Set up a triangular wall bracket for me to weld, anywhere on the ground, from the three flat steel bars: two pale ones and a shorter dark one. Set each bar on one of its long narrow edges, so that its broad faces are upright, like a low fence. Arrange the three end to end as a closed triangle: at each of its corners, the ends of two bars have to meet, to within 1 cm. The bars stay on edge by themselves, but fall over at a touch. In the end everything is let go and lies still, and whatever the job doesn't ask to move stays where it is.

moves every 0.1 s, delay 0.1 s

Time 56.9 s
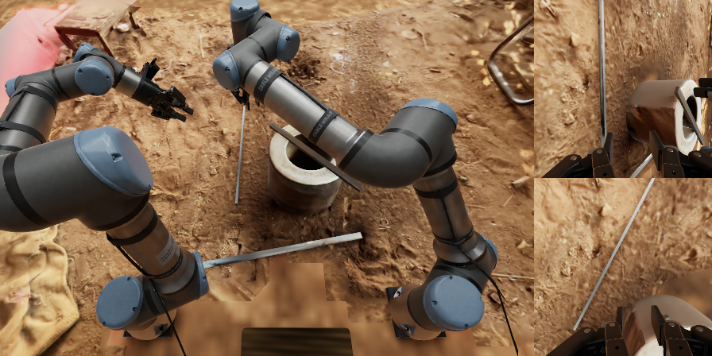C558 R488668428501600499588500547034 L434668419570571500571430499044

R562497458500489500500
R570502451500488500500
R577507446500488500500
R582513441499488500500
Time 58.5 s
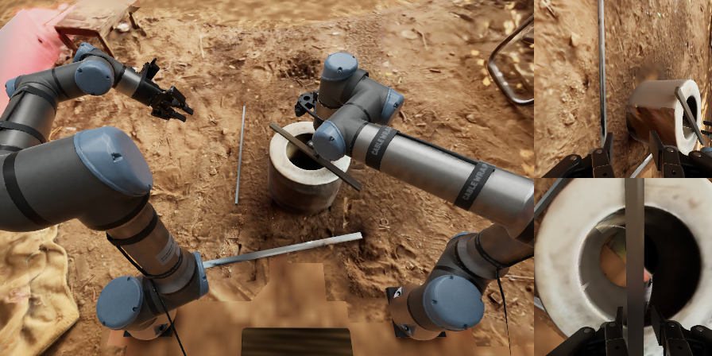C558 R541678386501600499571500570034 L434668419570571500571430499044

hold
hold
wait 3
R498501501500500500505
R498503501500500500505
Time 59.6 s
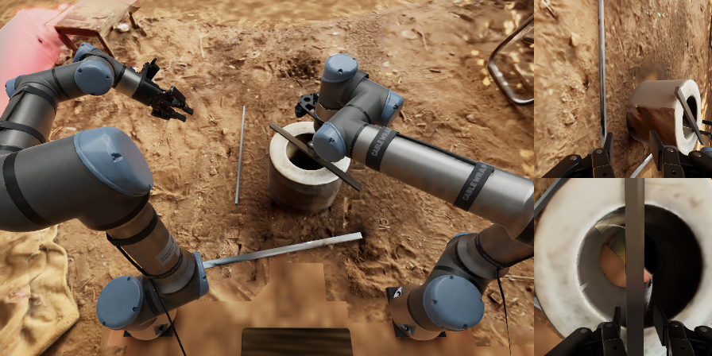C558 R541679386501600499571500570039 L434668419570571500571430499044

R500509500
R500508500
R500507500
R500507499
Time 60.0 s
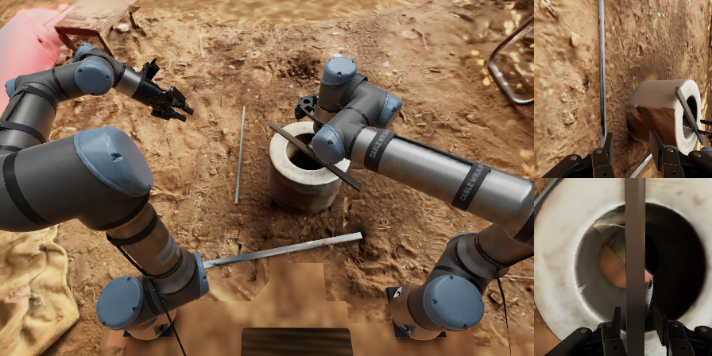C558 R541681386501600499571500570039 L434668419570571500571430499044

R500506499
R500506499
R500506499
R500506500
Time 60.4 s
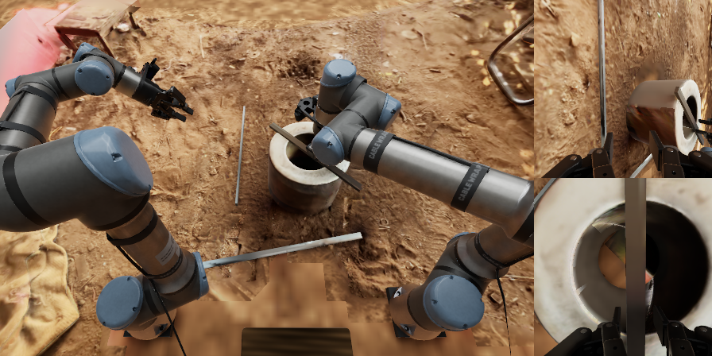C558 R541683386501600499571500570039 L434668419570571500571430499044

R500505500
R500505500
R500505499
R500505499
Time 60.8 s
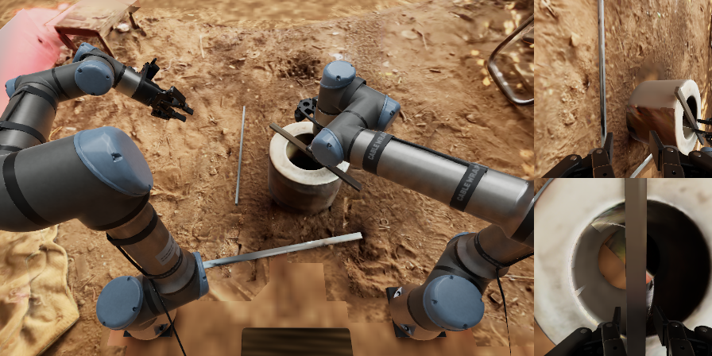C558 R541684386501600499571500570039 L434668419570571500571430499044

R500505499
R500505499
R500505500
R500504500
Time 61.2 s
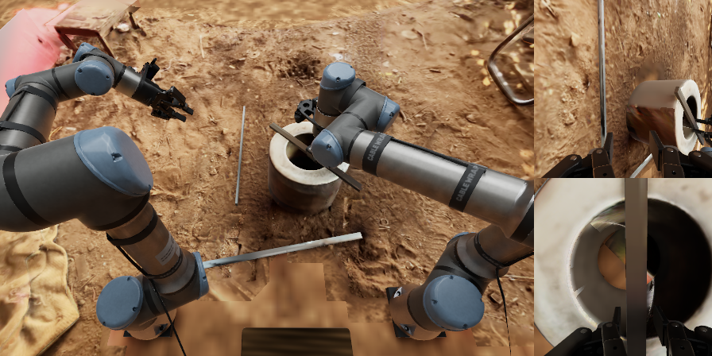C558 R541685386501600499571500570039 L434668419570571500571430499044

R500503500
R500502499
R500501499500500500461
R500501499500500500461
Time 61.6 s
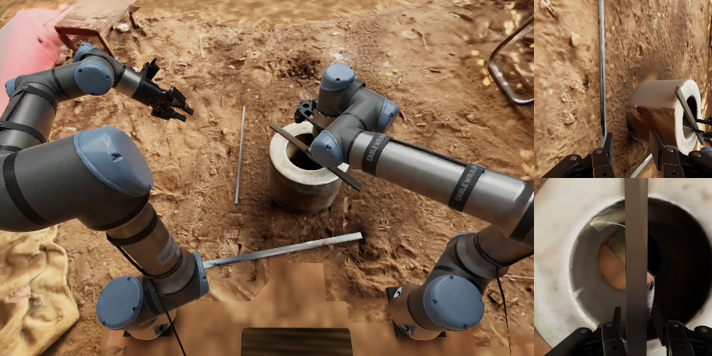C558 R541685386501600499571500570039 L434668419570571500571430499044

R500501500500500500461
hold
R500500500500500500473
R500500500500500500479
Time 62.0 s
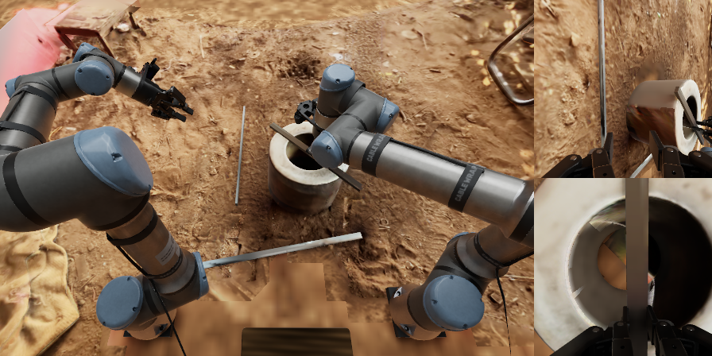C558 R541686386501600499571500570022 L434668419570571500571430499044

R500500500500500500479
R500500500500500500479
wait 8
R500495500 L502497500
R500491500 L504493500
R497479501499502501490 L512486501
R494469503499503502490 L519479502
R486458507498507506490 L531472503
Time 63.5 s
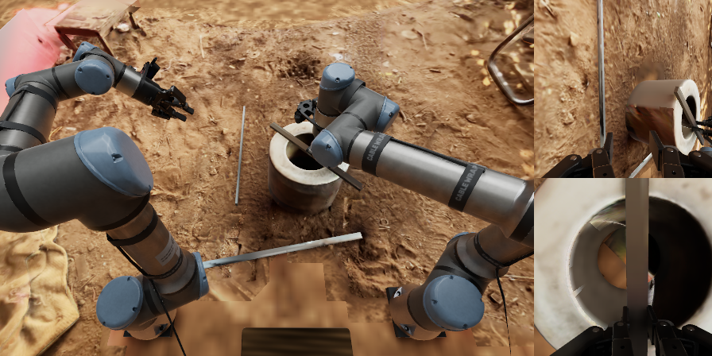C558 R541684386501600498571500570022 L435667419570571500571430499044

R480451511496510509490 L540467504
R471448516495514514490 L547464504
R463449520493517517490 L552463504
R458451523492520520490 L554462504
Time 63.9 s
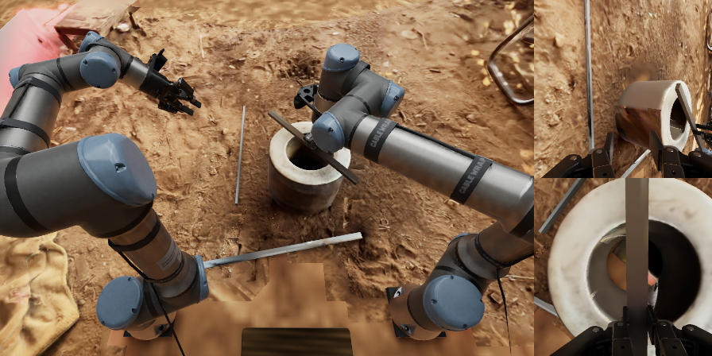C558 R537674388494600496576507565022 L443660420570571500571430499044

R454452525491521521490 L556462504
R453452526491522522490 L556462505
R451452527491522523490 L556462505500501499500
R451452527491523523490 L556462505
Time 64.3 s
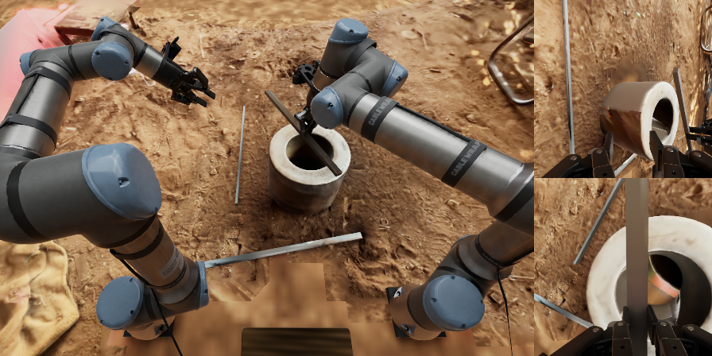C558 R526662394476597492583525550022 L456651420570571500571430499044

R451452527491523523490 L556462505
R451452527491523523490 L557463505
R451452528491523523490 L557464505
R451452528491522523490 L556463505
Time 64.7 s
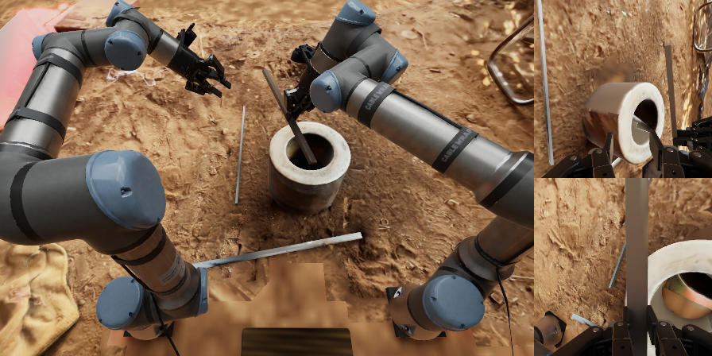C558 R515652401457590492585544531022 L470642421570571500571430499044

R452451528491522523490 L556463505
R455454526491521521490 L551464504
R459457524492519520490 L547466504
R467465519493516516490 L537471503
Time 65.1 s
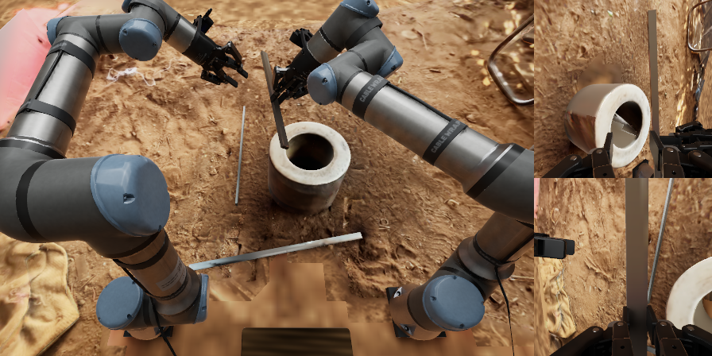C558 R503641408440580496579560512022 L483633421570571499571430499044

R474472515495512513490 L528476502
R483481510497508508490 L518484502
R490488506498505505490 L511490501
R495493504499502503490 L506495501
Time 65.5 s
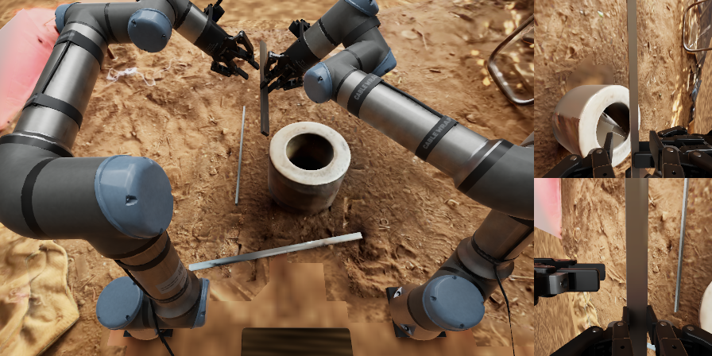C558 R497634412431572500572569501022 L490627422570571500571430499044

R497495502 L503497500
R498497501 L502499500
R499497501
R500498501
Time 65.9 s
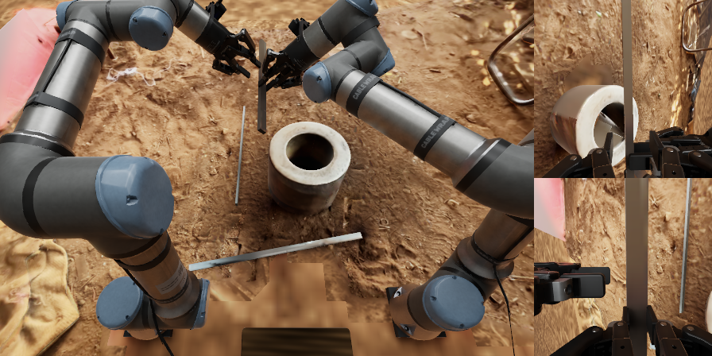C558 R496633412430571500571570499022 L491626422571571500571429499044

hold
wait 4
R495495500
R490490499501501500490
R484485499
